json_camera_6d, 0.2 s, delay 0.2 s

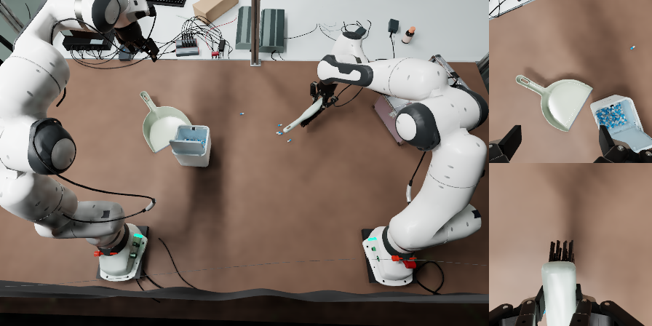R 332 -260 1324, -12 54 83, 68 65 -33, 37. L -361 -385 1063, 8 34 94, 90 37 -21, 90. Camera 1233, -2 -43 -90
{"right": {"position": [0.332, -0.260, 1.324], "rotation": [0.720, -0.528, 0.450, 0.684, 0.652, -0.328], "gripper": 0.037}, "left": {"position": [-0.361, -0.385, 1.063], "rotation": [0.422, -0.864, 0.276, 0.903, 0.374, -0.209], "gripper": 0.090}}

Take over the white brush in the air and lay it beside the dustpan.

{"right": {"position": [0.289, -0.262, 1.304], "rotation": [0.820, -0.414, 0.395, 0.554, 0.745, -0.371], "gripper": 0.000}, "left": {"position": [-0.306, -0.366, 1.084], "rotation": [0.607, -0.775, 0.174, 0.781, 0.542, -0.309], "gripper": 0.090}}
